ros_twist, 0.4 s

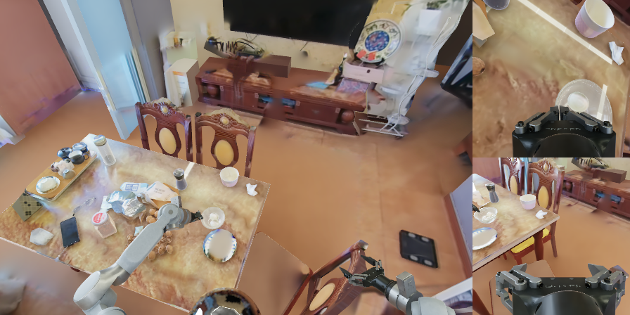R 299 -465 301, 75 31 -58, 38 -92 0, 102. L 621 126 95, 43 -36 -83, 4 -91 42, 3. Camera -50 -9 1263, 68 -4 -73, -4 -100 1

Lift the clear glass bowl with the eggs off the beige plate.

right_twist: {linear: {x: 0.000, y: 0.000, z: 0.000}, angular: {x: 0.00, y: 0.00, z: 0.00}}
right_gripper: {position: 0.102}
left_twist: {linear: {x: 0.099, y: 0.028, z: -0.025}, angular: {x: -0.01, y: 0.00, z: -0.20}}
left_gripper: {position: 0.000}
